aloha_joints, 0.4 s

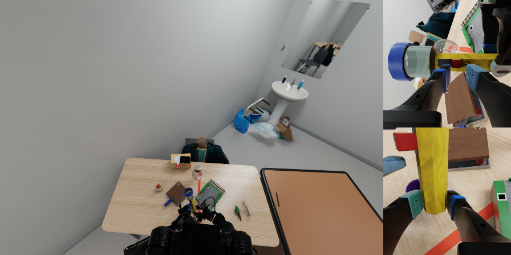R joints 3 25 -41 85 25 23 0, 229 17 89, 39 78 -50, 79 -56 -26, 30. L joints 11 -44 48 105 39 22 10, 226 49 150, 84 -45 -29, -45 -31 -84, 22. Camera -75 47 1195, 70 1 -72, 4 -100 2
[0.198, -0.773, 0.843, 1.831, 0.674, 0.387, 0.178, 0.23, 0.050, 0.441, -0.720, 1.490, 0.435, 0.393, 0.005, 0.31]

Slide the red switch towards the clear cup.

[0.153, -0.758, 0.832, 1.814, 0.642, 0.353, 0.162, 0.22, 0.050, 0.441, -0.720, 1.490, 0.435, 0.393, 0.005, 0.00]
